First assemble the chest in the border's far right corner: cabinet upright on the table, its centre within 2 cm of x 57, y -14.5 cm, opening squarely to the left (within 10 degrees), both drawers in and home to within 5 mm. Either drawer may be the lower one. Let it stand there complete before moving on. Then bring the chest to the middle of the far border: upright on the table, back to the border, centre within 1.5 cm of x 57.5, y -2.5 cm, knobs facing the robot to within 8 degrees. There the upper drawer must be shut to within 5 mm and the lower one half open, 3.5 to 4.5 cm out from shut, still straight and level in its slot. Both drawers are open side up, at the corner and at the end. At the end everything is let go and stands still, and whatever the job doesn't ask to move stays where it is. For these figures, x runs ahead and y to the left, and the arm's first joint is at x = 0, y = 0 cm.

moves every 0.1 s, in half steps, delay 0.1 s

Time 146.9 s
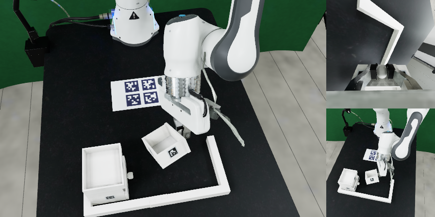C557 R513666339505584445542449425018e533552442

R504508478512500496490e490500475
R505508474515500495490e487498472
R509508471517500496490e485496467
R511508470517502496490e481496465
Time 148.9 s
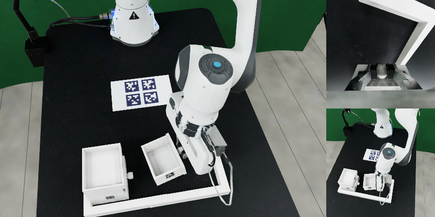C557 R512675331482597487536495407018e522550425

R486504493506510513490e481498478
R488504493505510510490e482498480
R489504494504508508490e485500484
R491502495504506506490e487500484
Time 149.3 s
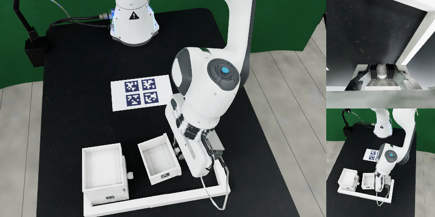C557 R509675331475596489533498406018e520549423

R495502496503506503490e490500488
R498502495504504501490e492502488
R500504496
R501504496
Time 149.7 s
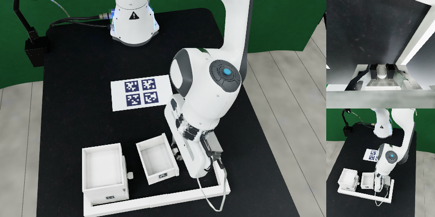C557 R509675330473596489533498406018e519549422

R501504496
R501504498
R501502496
hold
